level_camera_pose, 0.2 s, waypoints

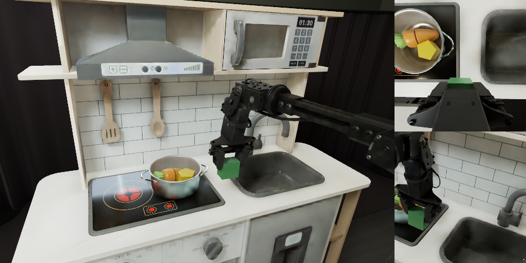R 75 257 467, -9 98 15, 93 3 37, 38. Camera 351, 1 38 93, 100 -3 0
R519564367491598515593503537038

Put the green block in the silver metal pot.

R502560368495599509600504503000
